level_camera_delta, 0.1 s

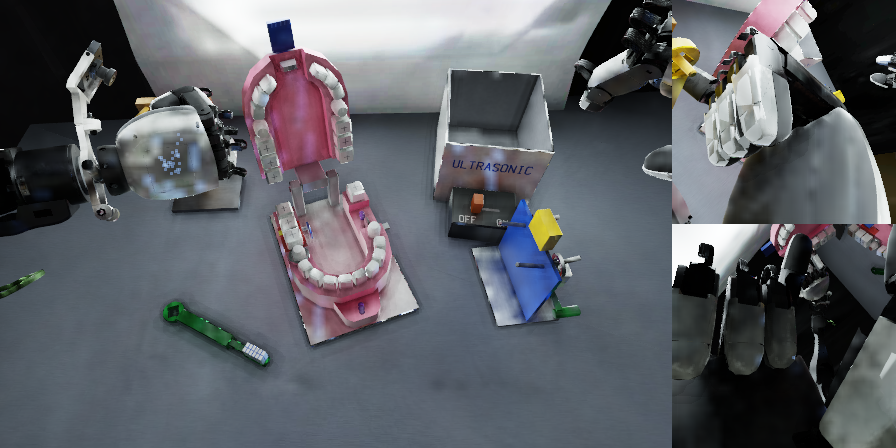R 236 251 275, -42 90 14, 67 41 -62, 54, tips 38 111 71, 39 34 79, 25 72 4, 39 72 -9, 54 69 -26. L -182 354 407, 10 79 61, 100 -8 -6, 14, tips 32 -89 67, 31 -50 67, 17 -69 6, 32 -69 -7, 46 -70 -20. Camera 485, -4 81 59, 100 5 0

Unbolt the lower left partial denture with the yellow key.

R500500500500500500505t500500500i500500500 L500500501500499500509t500499500i500501500
